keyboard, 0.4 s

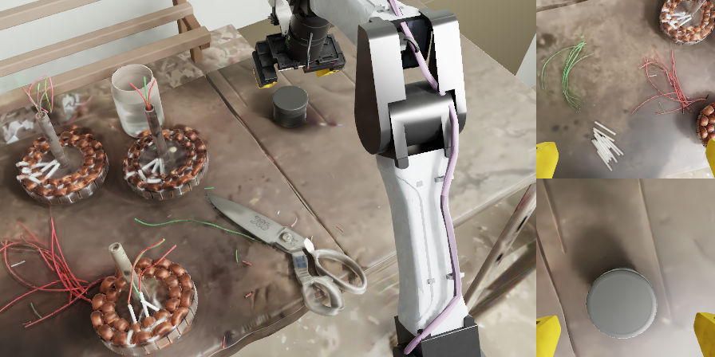R 48 608 704, -10 94 32, 95 0 30, 86. L -405 395 285, -14 88 45, 95 -1 31, 94. Camera 702, 0 78 62, 100 -1 0

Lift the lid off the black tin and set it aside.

R> f9 k1
